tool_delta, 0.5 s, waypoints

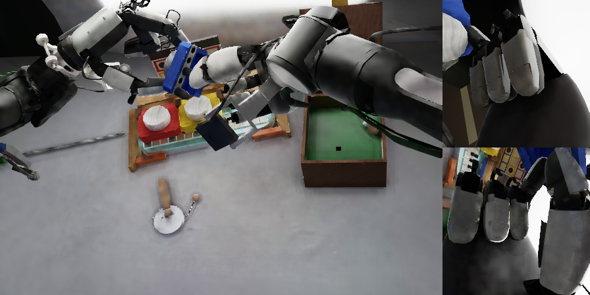R -144 495 512, -81 -14 58, -24 -81 -54, 0, tips 40 86 64, 41 61 70, 22 76 5, 36 77 -8, 48 76 -26. L -182 501 554, 79 10 -61, 54 -58 61, 42, tips 36 -100 66, 37 -31 69, 23 -70 6, 37 -68 -8, 51 -65 -21. Camera 719, -18 77 61, 98 22 0

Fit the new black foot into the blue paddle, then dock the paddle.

R500503490499499500508t500502501i500499501l500500500 L499499502500500500458t500500500i500500500
